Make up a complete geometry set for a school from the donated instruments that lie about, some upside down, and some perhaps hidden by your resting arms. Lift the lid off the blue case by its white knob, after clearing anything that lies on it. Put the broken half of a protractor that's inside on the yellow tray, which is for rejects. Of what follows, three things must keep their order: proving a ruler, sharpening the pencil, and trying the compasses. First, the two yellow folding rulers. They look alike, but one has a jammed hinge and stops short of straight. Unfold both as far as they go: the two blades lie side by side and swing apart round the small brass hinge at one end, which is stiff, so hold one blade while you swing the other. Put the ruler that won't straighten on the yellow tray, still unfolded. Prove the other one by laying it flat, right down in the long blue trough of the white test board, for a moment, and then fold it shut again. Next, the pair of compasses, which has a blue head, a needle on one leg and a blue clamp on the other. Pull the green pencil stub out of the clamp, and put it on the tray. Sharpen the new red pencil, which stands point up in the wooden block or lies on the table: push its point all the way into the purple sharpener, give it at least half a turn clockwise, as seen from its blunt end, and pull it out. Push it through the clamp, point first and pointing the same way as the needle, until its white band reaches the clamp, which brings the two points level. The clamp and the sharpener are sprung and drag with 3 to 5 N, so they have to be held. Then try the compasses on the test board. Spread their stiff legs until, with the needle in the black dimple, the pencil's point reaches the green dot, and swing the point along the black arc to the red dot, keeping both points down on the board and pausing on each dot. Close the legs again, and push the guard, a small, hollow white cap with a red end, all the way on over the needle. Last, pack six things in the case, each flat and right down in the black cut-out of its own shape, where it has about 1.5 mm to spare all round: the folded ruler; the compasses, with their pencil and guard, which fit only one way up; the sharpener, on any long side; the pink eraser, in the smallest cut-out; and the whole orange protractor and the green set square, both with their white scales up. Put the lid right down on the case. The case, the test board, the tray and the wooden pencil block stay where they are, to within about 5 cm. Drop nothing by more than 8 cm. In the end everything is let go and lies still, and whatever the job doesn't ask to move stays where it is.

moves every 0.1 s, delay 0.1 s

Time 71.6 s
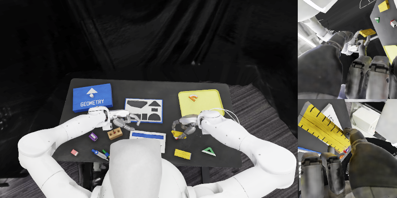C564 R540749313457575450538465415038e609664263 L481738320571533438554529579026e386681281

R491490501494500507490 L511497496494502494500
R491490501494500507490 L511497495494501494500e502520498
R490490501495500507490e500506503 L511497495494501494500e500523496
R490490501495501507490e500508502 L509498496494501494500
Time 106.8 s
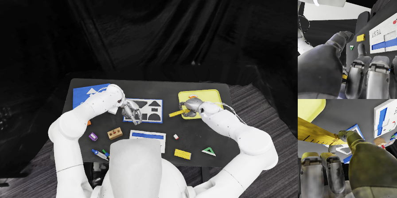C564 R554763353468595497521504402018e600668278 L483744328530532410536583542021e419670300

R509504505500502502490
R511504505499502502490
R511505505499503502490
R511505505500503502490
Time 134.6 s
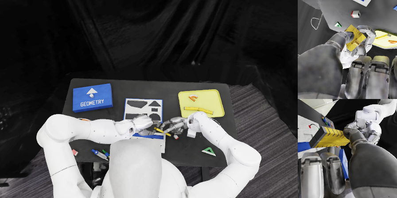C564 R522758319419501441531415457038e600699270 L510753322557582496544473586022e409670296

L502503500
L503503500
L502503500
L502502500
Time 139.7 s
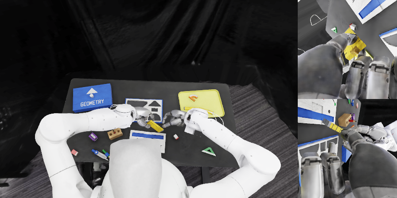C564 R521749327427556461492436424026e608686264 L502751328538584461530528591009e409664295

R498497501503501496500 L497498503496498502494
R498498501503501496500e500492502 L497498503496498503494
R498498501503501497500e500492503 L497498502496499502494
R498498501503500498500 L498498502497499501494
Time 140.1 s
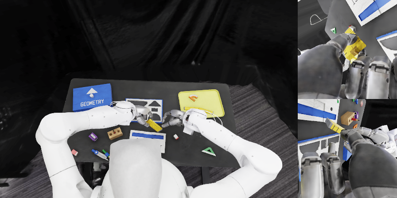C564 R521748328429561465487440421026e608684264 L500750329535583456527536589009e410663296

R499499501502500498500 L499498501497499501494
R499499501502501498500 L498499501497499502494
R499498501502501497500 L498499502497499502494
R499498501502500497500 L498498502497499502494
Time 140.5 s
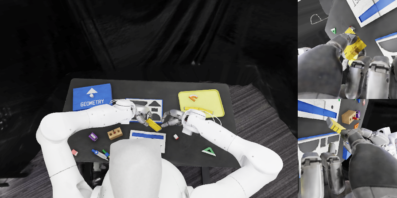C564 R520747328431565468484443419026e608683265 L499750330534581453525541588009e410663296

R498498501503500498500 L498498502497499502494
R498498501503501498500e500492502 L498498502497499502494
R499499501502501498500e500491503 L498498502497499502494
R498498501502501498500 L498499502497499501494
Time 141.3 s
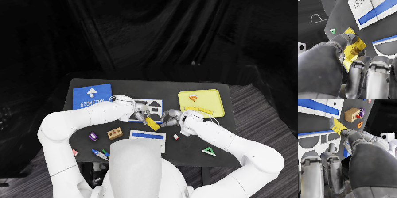C564 R519746328435571473480450416026e608680266 L497749331532579447521549585009e412663296

hold
hold
R497503499500501499494
R495506498499501499494
R495507497
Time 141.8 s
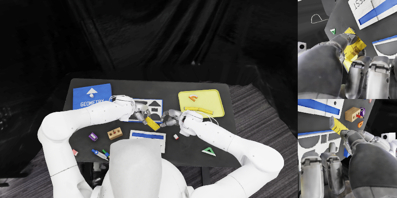C564 R518747328435572474479450416022e608680266 L497749331532578447521549584009e412663296

R495506497
R495505497499501499500
R497503498e498492506
R498503498e498490506
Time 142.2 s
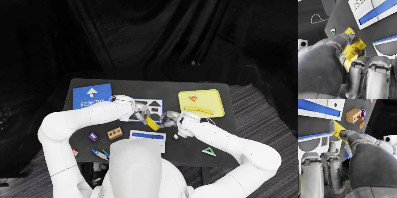C564 R516749327436572473478449417021e607681268 L497749331532578446521549584009e412663296

R497503499
R496503498500501500500
R497503498
R498504498
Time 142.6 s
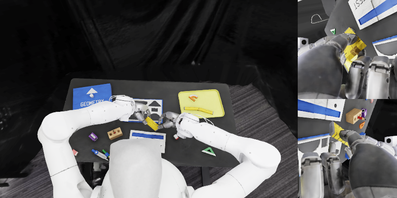C564 R515750326435572474477449417021e606679269 L497749331532578446521549584009e412663296

R498503499499501500500e497492506
R498503499e496490507
R497501499
R497502499
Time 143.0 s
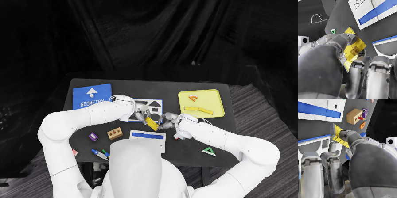C564 R514751326435572474476449418021e605677271 L497749331532578446521549584009e412663296

R498503499
R499502499
R498502499499500499492e496491507
R497502499499500499492e495489508
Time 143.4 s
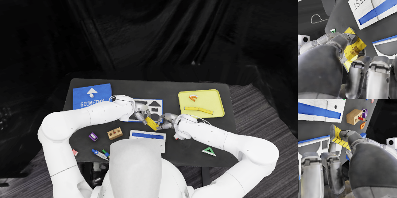C564 R513752325435572474476448418019e604677272 L497749331532578446521549584009e412663296

R497501501
R497502500
R498502500
R499501500500500500487
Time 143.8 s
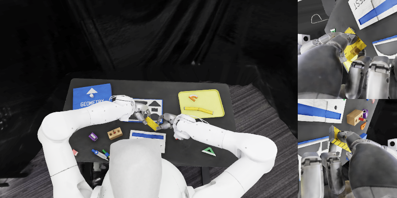C564 R512753325436572473476448418013e603674274 L497749331532578446521549584009e412663296

R500500500500501500487e498494503
R501501500500501500492e498494503
R500501500500500500492
R500501500500500500492
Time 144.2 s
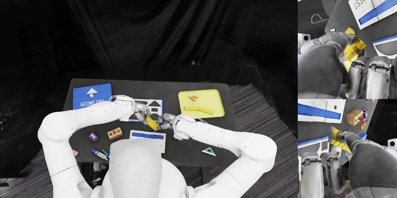C564 R512753325435572474475448418010e602673275 L497749331532578446521549584009e412663296

hold
hold
hold
hold
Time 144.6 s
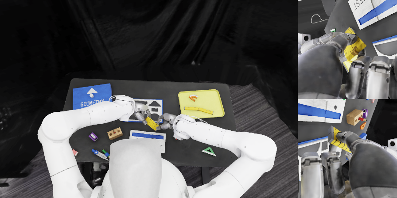C564 R512753325436572474476448418009e602673275 L497749331532578446521549584009e412663296

hold
L500500500500500501517
L500500500500500501517
L500499500500500500511
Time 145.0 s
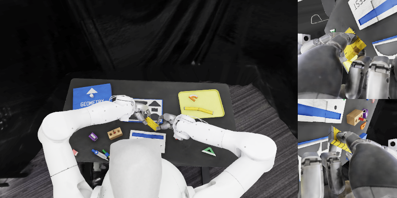C564 R512753325436572474475448418009e602673275 L497749331531578446521550584015e412662296

hold
hold
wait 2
L498496504
L496491507
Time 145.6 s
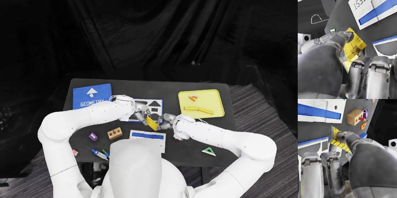C564 R512753325436572474475448418009e602673275 L497748331531578446521550584021e412662296

L496489507
L497491506
Re496490504 L497490507
Re496488505 L496489508
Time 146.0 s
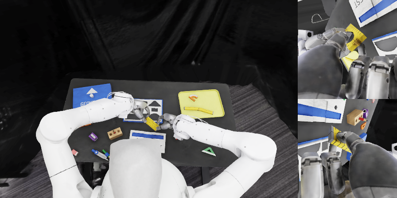C564 R512753325435572474475448418009e602673275 L495744334531578446520550584021e411660296

L496489508
L496491506
R501499499501502503492 L493493504500498497505
R501498499503504506492 L489494504499497494505
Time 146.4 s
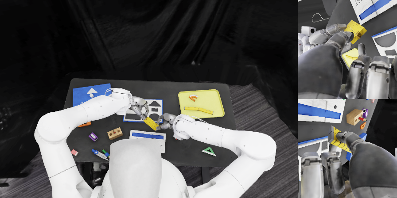C564 R512753325435571475476448418009e602671276 L493740337532578446520549584022e410659295

R500498500503505507492e503497496 L488494504498497494500
R500499500502504506492e501496498 L490495503498497495500
R500498500503504507492 L489499500498497493500
R499498499503505508492 L487502498498496491500
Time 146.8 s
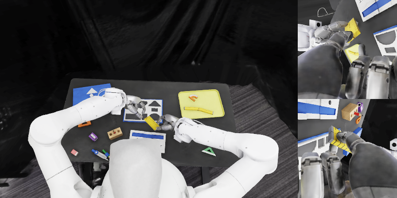C564 R511752325426565482476449417009e603671273 L489738338542574447521549584025e404660292

R499498499503506508492 L486503498497495491500
R500498500502504505492 L490503498498497494500
R498498500503504506492 L491503497498496493500
R495497500504507510492 L489503497497495489500
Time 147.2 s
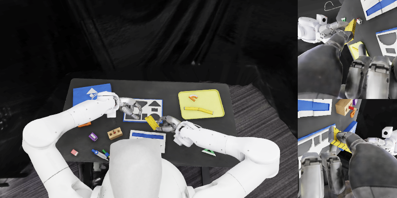C564 R511751325419557490475450417009e605674271 L484739337553566447522549584025e397664289

R496498499503506509492 L489503497497495490500
R494498500504506509492 L489504496497494489500
R490497500505508512492 L488505495496493486500
R494499499503505507492 L493504497497496492500
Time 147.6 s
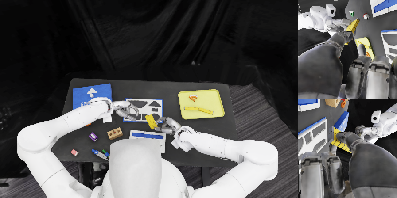C564 R508750325410544502474451417009e606679269 L480740335568553450524549584025e391669285

R493499499503505507492 L494503497497496492500
R488496500505507512492 L492503495496494486500
R492499499503505507492 L494504497498495491500
R493500500502504505492 L497503498498496493500
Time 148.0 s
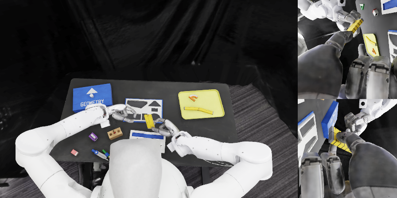C564 R504749325406531512474451417009e605685270 L477742333579539453525548584025e387675281

R489498500503505508492 L497502496497496490500
R488498499504505508492 L496504496497495491500
R493499499502503504492 L498502499499497495500
R494500500501502503492 L499501499499498496500
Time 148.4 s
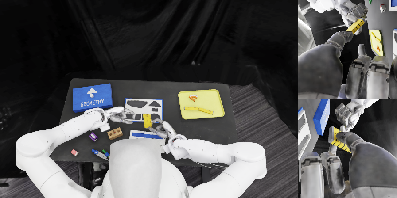C564 R500747325404520519473452416009e603691271 L476743332586528457526548584025e385679279

R492500500502503505492 L500502498498497495500e495513494
R492500499502503505492 L500502497498497495500e495515493
R492500499502503504492 L499503497499498495500
R492500500502503503492e496515496 L500502498499498495500
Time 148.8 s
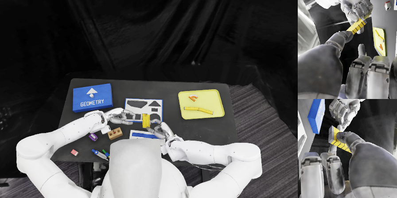C564 R497747325404513524473452417009e601696271 L476743331589520460527548584025e384683277

R493500500501502503492e497515494 L500502499499498496500
R496500499
R495500499501501501492 L500501499499499498500e496510494
R494500499502501502492 L500500499499498497500e496513492
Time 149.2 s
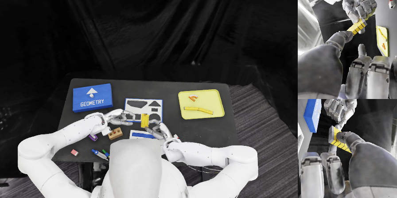C564 R495747325404508527472452417009e600701269 L476744331591515462527547584025e383685277

R495500499501501502492e497512495 L499502498499498497500
R495500499501501502492e498512493 L500502499
R495501499 L500501499499499498500
R495499499501501501492
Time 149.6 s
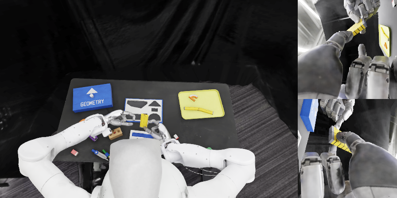C564 R494747325404505529472452417009e599706267 L476744330592511463527547584025e382689275

R495499499501501502492 L500501499500499498500e498510494
R495500499e497511495 L500501499500499497500e497512493
R495500499501501501493e497512493 L500502499499499498500
R495501499501501502493 L500501499499499498500
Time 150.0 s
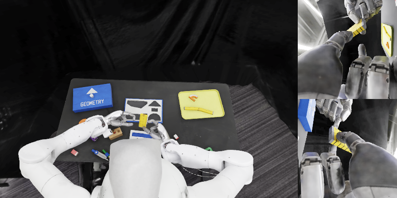C564 R492746325405502531472452417009e598709265 L476744330593508465528546584025e382692273

R494499499501500502493
R495499499501501502493 L500501499499499498500
R495500499e496510494 Le498510494
R494500498501501501493e496511493 L501501500500499498500e498511493
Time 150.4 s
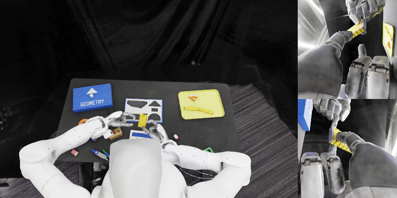C564 R491746325406499533472453417009e597712264 L476744329594505466528547584025e382693273

R495500498 L500502499
R497499499
R497499499
R497500499
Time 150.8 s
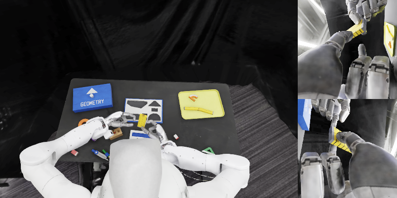C564 R491746325406498534471453417009e596714262 L476745329594503466528546584025e382696271

R497500499
R497499499
hold
hold
hold
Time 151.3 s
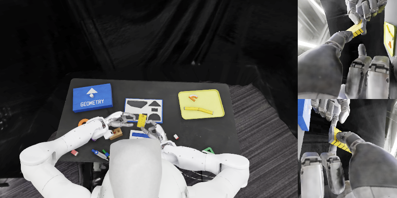C564 R490746325406498534471453416009e596714263 L476745329594503467528546584025e382696271

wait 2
L503500498500499500494
L507500497500499500494
L507501497
L507501497
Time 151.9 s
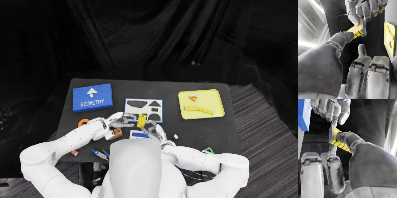C564 R490746325406498533471453416009e596714263 L478745328594503467527546584022e382696271

L506501498501500500500
L503501499e499508495
L503500498e499509494
L504502497
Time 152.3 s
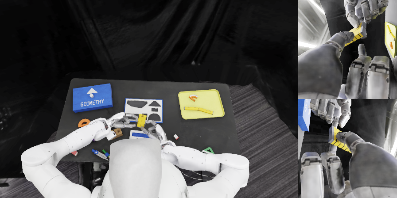C564 R490746325406498533471453416009e596714263 L480745328594504467528545585022e382698271

L504501498
L504501498
L504501499
L503501499501500501500
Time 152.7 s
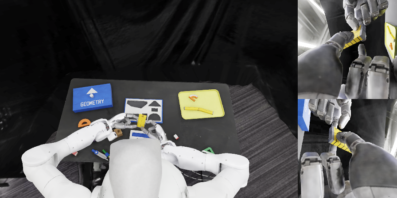C564 R490746325406498533471453416009e596714263 L482745327594504467528545585022e382699270

L503500498e499506495
L503500498e499507495
L503502498
L503501499
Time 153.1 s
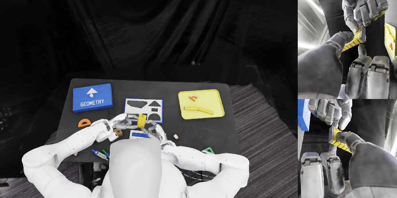C564 R490746325406498533471453416009e596714263 L483745326594505468527544585022e382701269

hold
L502500500500499500493
L503500499500499500493
L503500499
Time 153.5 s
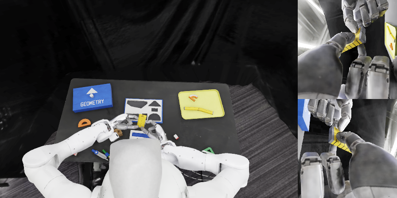C564 R490746325406498533471453416009e596714263 L484745326595505468527544586015e382701269

L503500500
L503499500e501506497
L502499500500500500487e500506496
L500501499499500500487
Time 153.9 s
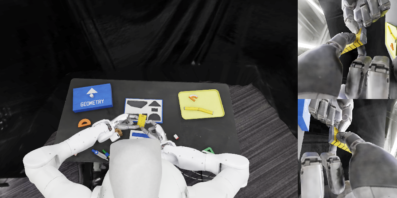C564 R490746325406498534471453417009e596714263 L485744326595504468527544586012e383702269

L500501500499500501493
L500501500500500501493
L500501500500500500493
hold
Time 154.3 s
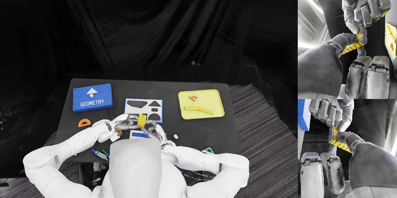C564 R490746325406498534471453417009e596714263 L486744326595505468526544586009e383702269

hold
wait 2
R505499498498496494493 L495499502502503506493
R509499497495493488493 L491498504504506512493
R511497498495493487493 L490496506505507513493
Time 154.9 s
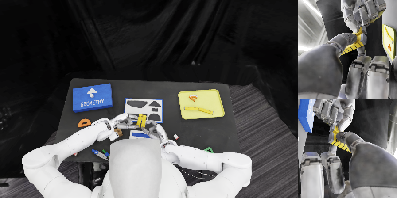C564 R491746324405505530471453417009e598710264 L484744326593511465527545585009e382700269

R511497498496493487493 L490495506505507513493
R511496498496493486493 L491495507505507513493
R511496498495493486493 L491494507506507513493
R511495499495493487493e510480495 L492493507506507514493
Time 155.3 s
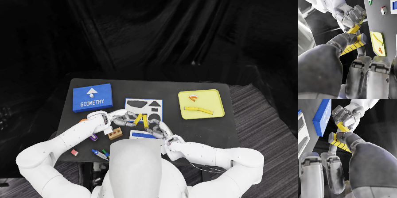C564 R496745323406527518470453417009e604697266 L480743328584533456527545585009e381694271

R511495499495493487493e508482494 L492493507505507513493
R511494499495493487493 L493492507505507513493
R511494500496493486493 L494492507505507513493
R510494501496493486493 L494491508505507513493
